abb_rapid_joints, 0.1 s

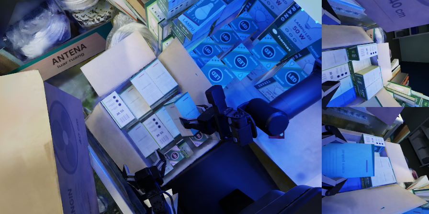R joints -65 -44 92 -133 -118 -11 -64, 381 15 232, 54 39 -74, 7 -90 -43, 67. L joints 21 15 12 -158 30 79 10, 358 235 224, 79 -10 -60, -14 -99 -2, 107. Camera 386 133 1175, 8 -5 -100, -55 -83 0
T_ROB_R: MoveAbsJ [-64.7,-44.4,92.2,-132.7,-117.8,-11.4,-64.2], vmax, fine, tool0;
T_ROB_R: g_MoveTo 67.0;
T_ROB_L: MoveAbsJ [21.4,15.0,12.3,-158.4,30.4,78.9,9.8], vmax, fine, tool0;
T_ROB_L: g_MoveTo 106.6;

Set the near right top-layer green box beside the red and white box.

T_ROB_R: MoveAbsJ [-57.1,-54.3,90.0,-143.5,-105.7,-21.1,-62.4], vmax, fine, tool0;
T_ROB_R: g_MoveTo 62.0;
T_ROB_L: MoveAbsJ [21.8,17.8,13.6,-157.4,38.0,77.1,15.6], vmax, fine, tool0;
